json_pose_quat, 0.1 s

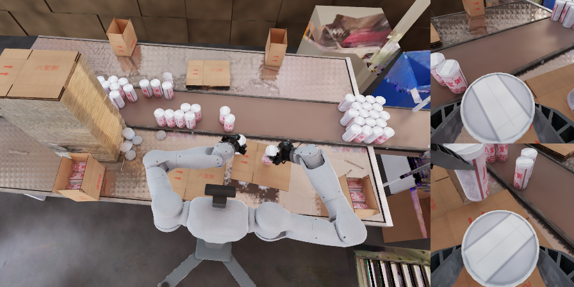R 385 -257 266, 41 53 -75, 79 -61 0, 63. L 435 -85 260, 67 -39 -63, -51 -86 -1, 63. Camera -159 10 1365, 46 3 -89, 9 -100 1
{"right": {"position": [0.385, -0.257, 0.266], "rotation": [0.158, -0.839, -0.412, -0.320], "gripper": 0.063}, "left": {"position": [0.435, -0.085, 0.260], "rotation": [0.109, 0.870, -0.238, 0.418], "gripper": 0.063}}

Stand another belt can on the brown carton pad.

{"right": {"position": [0.342, -0.289, 0.263], "rotation": [0.158, -0.838, -0.412, -0.320], "gripper": 0.022}, "left": {"position": [0.383, -0.130, 0.262], "rotation": [0.129, 0.858, -0.271, 0.417], "gripper": 0.022}}
